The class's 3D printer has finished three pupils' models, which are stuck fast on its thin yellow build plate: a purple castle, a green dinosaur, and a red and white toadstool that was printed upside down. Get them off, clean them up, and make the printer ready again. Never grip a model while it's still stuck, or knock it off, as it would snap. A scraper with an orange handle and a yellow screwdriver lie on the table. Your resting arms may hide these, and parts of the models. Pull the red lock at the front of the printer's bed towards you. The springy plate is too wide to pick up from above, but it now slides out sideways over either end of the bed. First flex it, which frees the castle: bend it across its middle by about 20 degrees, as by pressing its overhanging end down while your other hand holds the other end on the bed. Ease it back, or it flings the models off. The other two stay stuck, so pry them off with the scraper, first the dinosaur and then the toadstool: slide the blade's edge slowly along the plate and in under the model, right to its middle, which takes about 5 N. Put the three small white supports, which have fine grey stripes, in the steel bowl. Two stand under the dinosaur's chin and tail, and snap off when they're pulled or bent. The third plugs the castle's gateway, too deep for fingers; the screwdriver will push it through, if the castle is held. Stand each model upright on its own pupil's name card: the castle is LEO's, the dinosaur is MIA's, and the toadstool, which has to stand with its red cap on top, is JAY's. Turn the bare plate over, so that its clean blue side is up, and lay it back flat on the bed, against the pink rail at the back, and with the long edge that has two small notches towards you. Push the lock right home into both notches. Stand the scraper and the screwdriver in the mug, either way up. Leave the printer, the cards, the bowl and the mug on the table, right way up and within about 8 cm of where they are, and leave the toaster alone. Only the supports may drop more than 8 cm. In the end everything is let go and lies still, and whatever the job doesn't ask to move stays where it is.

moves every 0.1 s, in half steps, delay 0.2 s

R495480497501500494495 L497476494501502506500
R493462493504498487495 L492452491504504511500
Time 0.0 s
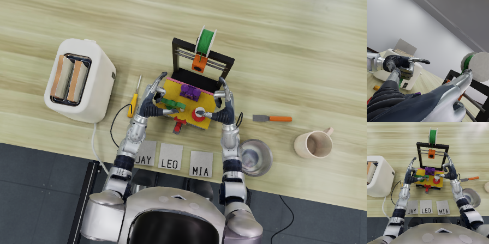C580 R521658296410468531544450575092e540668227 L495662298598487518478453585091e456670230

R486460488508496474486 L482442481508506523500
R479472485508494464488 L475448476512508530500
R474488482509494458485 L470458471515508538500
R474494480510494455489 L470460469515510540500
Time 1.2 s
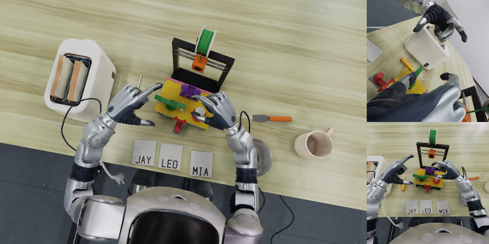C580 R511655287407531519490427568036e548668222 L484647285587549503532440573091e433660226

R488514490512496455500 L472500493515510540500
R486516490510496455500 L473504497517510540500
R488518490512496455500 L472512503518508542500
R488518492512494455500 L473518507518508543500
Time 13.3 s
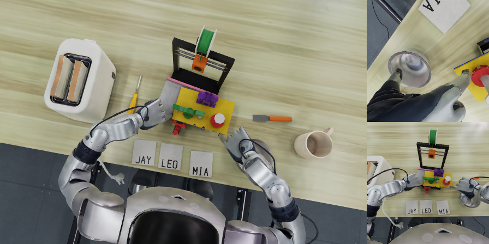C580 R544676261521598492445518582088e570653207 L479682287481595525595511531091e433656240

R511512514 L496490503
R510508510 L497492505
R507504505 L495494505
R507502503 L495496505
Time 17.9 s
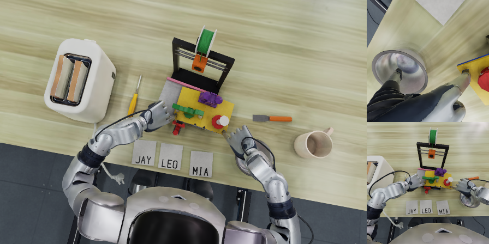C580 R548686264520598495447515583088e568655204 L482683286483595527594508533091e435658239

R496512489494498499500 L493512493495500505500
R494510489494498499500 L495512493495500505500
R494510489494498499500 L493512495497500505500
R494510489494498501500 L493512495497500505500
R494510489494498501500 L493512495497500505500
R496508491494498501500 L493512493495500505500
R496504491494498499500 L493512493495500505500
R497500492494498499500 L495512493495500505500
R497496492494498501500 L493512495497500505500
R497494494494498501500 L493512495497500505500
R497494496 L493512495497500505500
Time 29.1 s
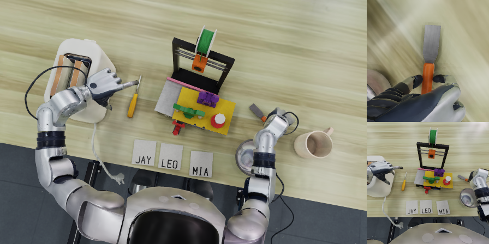C580 R577699285475596491578525558016e554660233 L457668299524597495574485566091e427645244

R497490496501548492490
R497490496501548492490
R499492496501548494490
R499492494501548494490
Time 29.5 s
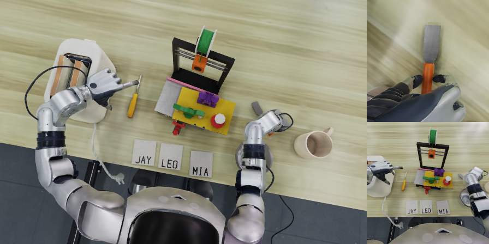C580 R575699284475597497591525533016e549659239 L457668299524597495574485566091e427645244

R499494494501544492490
R499496494499540492490
R504504497499526494490
R506510497499514496490
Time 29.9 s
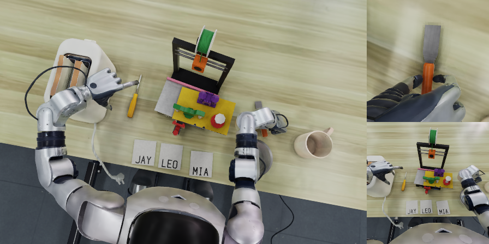C580 R573699284476597504597523508016e544655245 L457668299524597495574485566091e427645244

R506512499499506496490
R502504502501502496521
R500502500500500498521
R500502500500498498514
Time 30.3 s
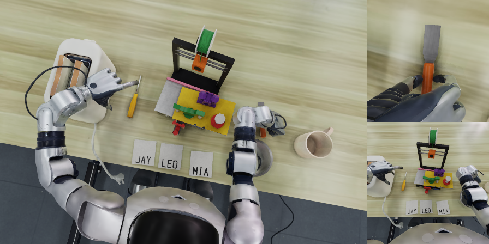C580 R574700284478597506597522500017e542652249 L457668299524597495574485566091e427645244

R503496506
R505496505
R505496505
R505496505
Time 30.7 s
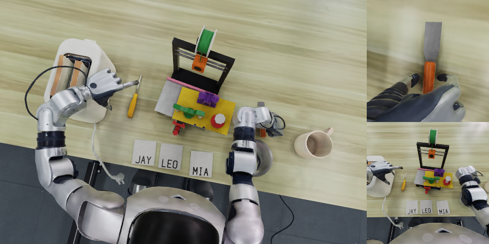C580 R573701283477597505597523499028e542652249 L457668299524597495574485566091e427645244

R505496505
R505496505
R505496505
R505496505
R505494505
R505494505
R505496505
R505496503
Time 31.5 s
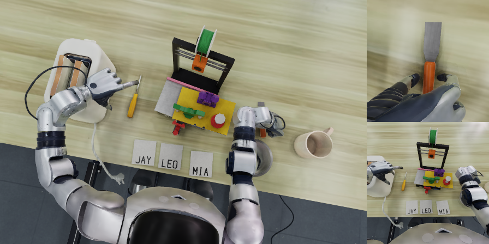C580 R573701283477597506597524499029e542652249 L457668299524597495574485566091e427645244

R505496503
R505496505
R505496503
R505496503
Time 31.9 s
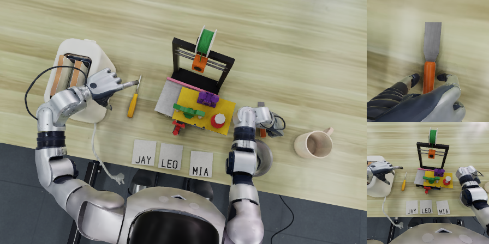C580 R573701283476597506597524499029e542652249 L457668299524597495574485566091e427645244

R505496505
R505472503499492494500
R505448503499486494500
R505444507500472488500
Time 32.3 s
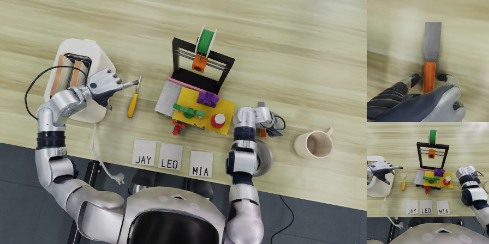C580 R573701282474597505597526499029e543653247 L457668299524597495574485566091e427645244

R502452514503462485500
R496468513502454487500
R498472511502452487500
R498474511500450488500
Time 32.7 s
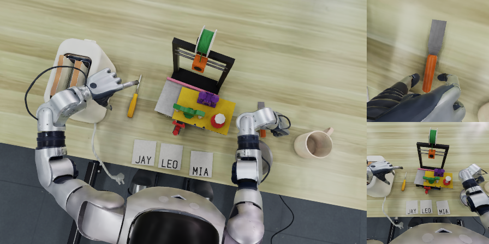C580 R574695282478597500596522515029e548657242 L457668299524597495574485566091e427645244

R497476509500450488500
R497480509500450488500
R495484507500450490500
R495484507502450489500
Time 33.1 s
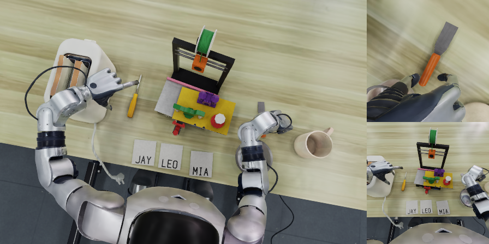C580 R574692282485598492589517542029e553660235 L457668299524597495574485566091e427645244

R497484507503450491500
R497484507503450491500
R497486507501450492500
R497486507501450492500
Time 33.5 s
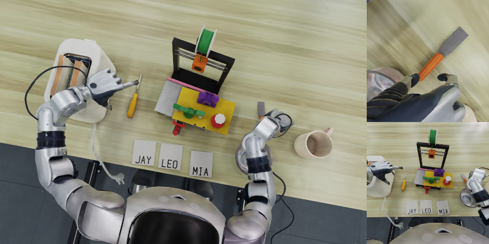C580 R574691281492599488574514566029e558660228 L457668299524597495574485566091e427645244

R497486507501450492500
R497486505501450494500
R499486504501452494500
R499488504503452493500
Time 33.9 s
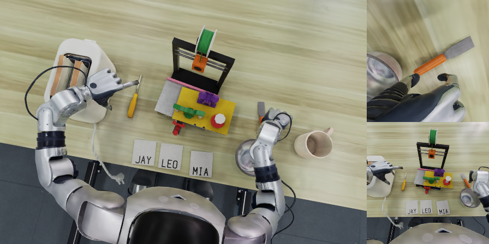C580 R574690281501599484552513585029e563659223 L457668299524597495574485566091e427645244

R499488504503452495500
R501488504501452496500
R501486504501452496500
R500488502501452496500
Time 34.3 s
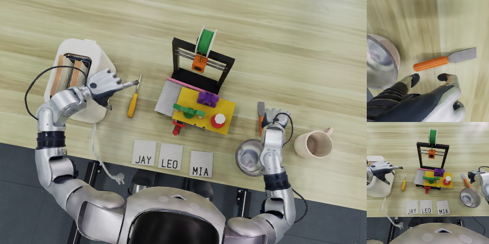C580 R573689281508598484525513596029e567655219 L457668299524597495574485566091e427645244

R502492500501454496500
R502492502500454498500
R502492502500454498500
R502492502500454498500
